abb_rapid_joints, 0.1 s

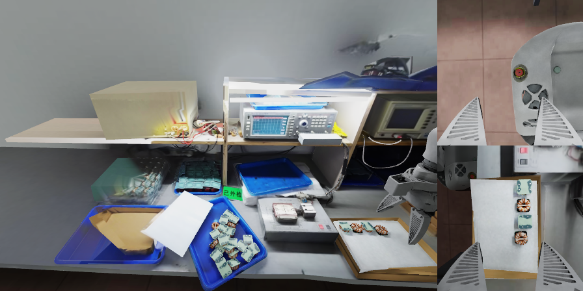R joints 69 -66 -157 -59 25 18 64, 448 -595 127, -3 1 -100, 100 -3 -4, 118. L joints 99 5 -1 -118 0 63 -1, 88 273 -229, 10 5 -99, -7 -100 -6, 119. Base. Camera 46 25 676, 87 0 -49, 0 -100 0
T_ROB_R: MoveAbsJ [68.7,-66.4,-157.2,-59.2,24.5,18.4,63.9], vmax, fine, tool0;
T_ROB_R: g_MoveTo 118.4;
T_ROB_L: MoveAbsJ [98.8,5.4,-0.6,-117.6,0.4,63.1,-0.9], vmax, fine, tool0;
T_ROB_L: g_MoveTo 119.0;
Set_base [0.0,0.0,0.0];

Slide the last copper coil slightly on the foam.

T_ROB_R: MoveAbsJ [71.0,-67.9,-155.5,-63.0,20.0,15.7,62.8], vmax, fine, tool0;
T_ROB_R: g_MoveTo 119.9;
